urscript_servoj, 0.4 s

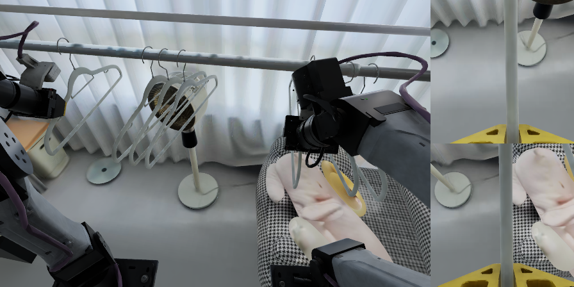R joints 19 57 50 -48 16 21, 261 -190 178, 61 -8 -78, -13 -99 0, 6. L joints 39 89 75 -48 27 39, 337 405 186, 61 -9 -79, -12 -99 2, 6. Camera -113 -17 568, 67 4 -74, 4 -100 -1
servoj([0.3281, 0.9917, 0.8646, -0.8293, 0.2788, 0.3629]) # right
rq_move(240) # right
servoj([0.6818, 1.5565, 1.3128, -0.8368, 0.4713, 0.6722]) # left
rq_move(240) # left

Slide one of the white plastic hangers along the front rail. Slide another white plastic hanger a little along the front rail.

servoj([0.3271, 0.9940, 0.8697, -0.8193, 0.2826, 0.3653]) # right
rq_move(255) # right
servoj([0.6843, 1.5578, 1.3148, -0.8278, 0.4823, 0.6777]) # left
rq_move(255) # left
